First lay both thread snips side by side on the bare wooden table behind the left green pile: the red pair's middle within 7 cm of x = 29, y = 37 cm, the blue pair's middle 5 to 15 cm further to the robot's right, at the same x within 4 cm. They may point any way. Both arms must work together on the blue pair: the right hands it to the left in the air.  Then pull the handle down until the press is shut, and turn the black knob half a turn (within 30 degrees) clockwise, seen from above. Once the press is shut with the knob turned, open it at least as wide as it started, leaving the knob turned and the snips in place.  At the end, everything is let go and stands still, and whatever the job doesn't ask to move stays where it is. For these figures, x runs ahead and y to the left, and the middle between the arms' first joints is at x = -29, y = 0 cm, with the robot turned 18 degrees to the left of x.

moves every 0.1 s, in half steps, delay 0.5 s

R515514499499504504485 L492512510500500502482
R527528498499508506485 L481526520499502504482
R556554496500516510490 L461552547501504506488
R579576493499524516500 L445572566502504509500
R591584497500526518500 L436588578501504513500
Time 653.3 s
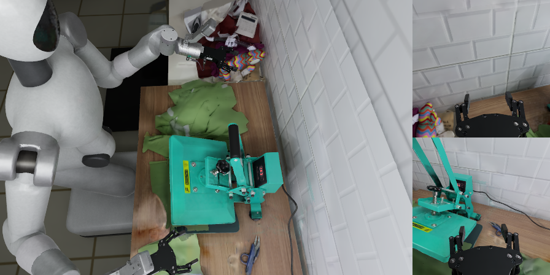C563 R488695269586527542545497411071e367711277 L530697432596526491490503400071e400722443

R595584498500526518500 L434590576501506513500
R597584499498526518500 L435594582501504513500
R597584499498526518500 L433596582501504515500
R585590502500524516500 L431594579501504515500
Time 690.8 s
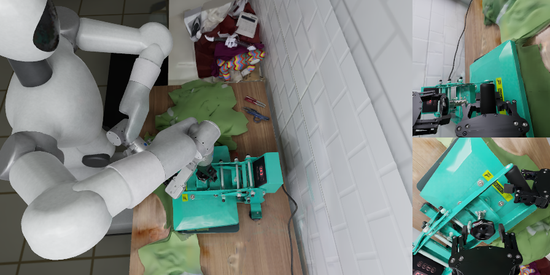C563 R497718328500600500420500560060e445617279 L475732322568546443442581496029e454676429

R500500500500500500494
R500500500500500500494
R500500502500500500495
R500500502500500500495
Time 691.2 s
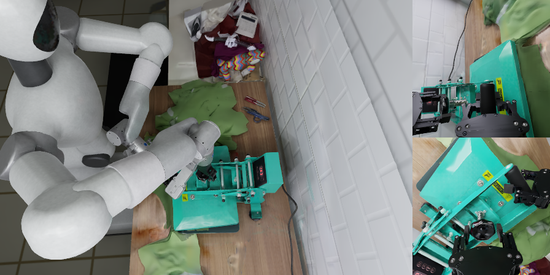C563 R497718328500600500420500560051e445617279 L475732322568546443442581496029e454676429

R500500500500500500507
hold
hold
hold
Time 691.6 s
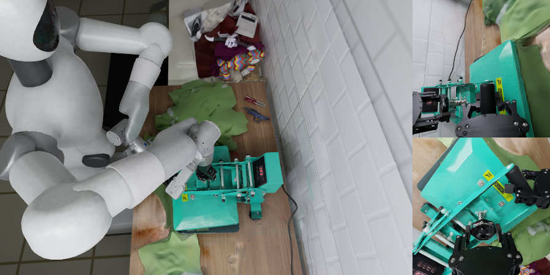C563 R497718328500600500420500560049e445617279 L475732322568546443442581496029e454676429

R500500500500504500500
R500500500500508500500
R500500500500516500500
R500500502500524500500
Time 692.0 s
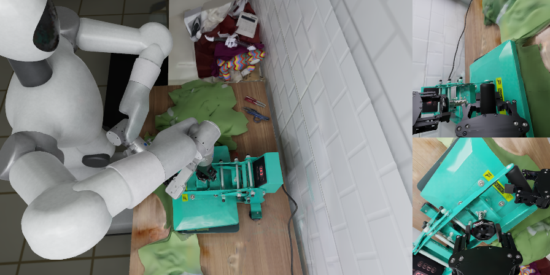C563 R497718328500600500420500560049e445617279 L475732322568546444442581496029e454676429

R500500502500530500500
R500500502500532500500
R500500502500536500500e499490512
R500498502500538500500e500494508
R498500502500542502500
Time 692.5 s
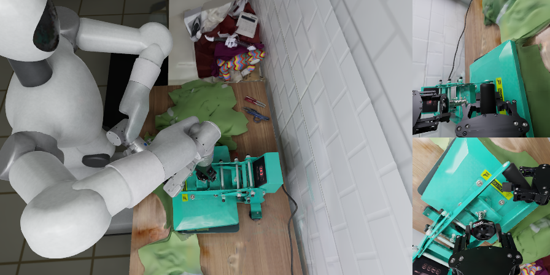C563 R497718328500600500428500569049e445616280 L475732322568546444442581496029e454676429

R498500502500544502500
R498498502498546500500e498500498
R497498503500550500500
R497498503502554500500
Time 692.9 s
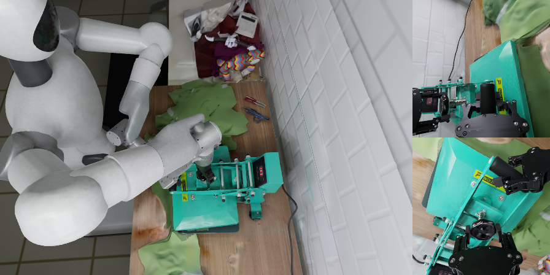C563 R497718327500600500449500586049e444613283 L475732322568546444442581496029e454676429

R497500503502558500500e499510485
R493500505502562502500e500516480
R493500505502568502507
R494500507502570502500
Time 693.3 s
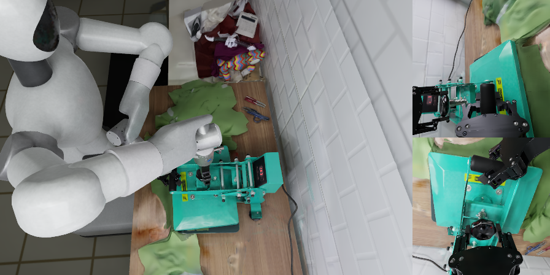C563 R497718327500600499483501599049e444611284 L475732322568546444442581496029e454676429

R494500507502570500500e503530468
R494500509502568500500e506544456
R493500513508570502500
R495500513506570501500
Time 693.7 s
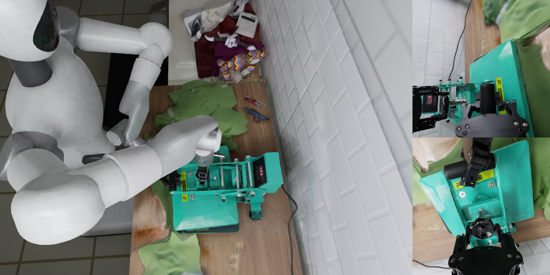C563 R498718327501600499531501595047e444613282 L475732322568546444442581496029e454676429

R499498514504570499500e505530479
R502498511502570498500e506538475
R502498511506570499500
R504498511504568499500
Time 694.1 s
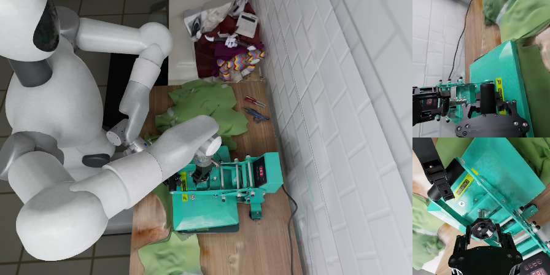C563 R497718326500600498576502566048e444618278 L475732322568546444442581496029e454676429

R507496508502568498500
R507496508502570498500
R507496506503570497500e505534485
R505496505502562498500
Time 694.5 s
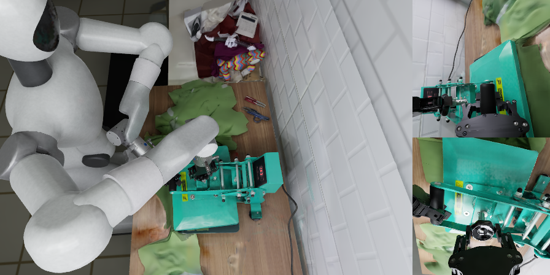C563 R496718327499600498599501517047e445622274 L475732322568546444442581496029e454676429

R505496503502554498500
R506494499498552498500
R504494499498554500500e496456530
R504494499500548500500e494458529
